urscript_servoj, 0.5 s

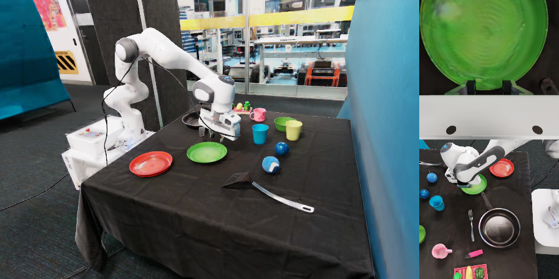R joints -20 24 13 -104 -5 115 -39, 591 -82 70, -22 4 -98, -96 17 22, 34. Camera 1001 -917 548, -42 78 -46, 90 44 -7
servoj([-0.3458, 0.4126, 0.2314, -1.8147, -0.0803, 2.0059, -0.6807])
rq_move(149)

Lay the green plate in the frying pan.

servoj([-0.3668, 0.5107, 0.2112, -1.6092, -0.0986, 1.8976, -0.7286])
rq_move(153)
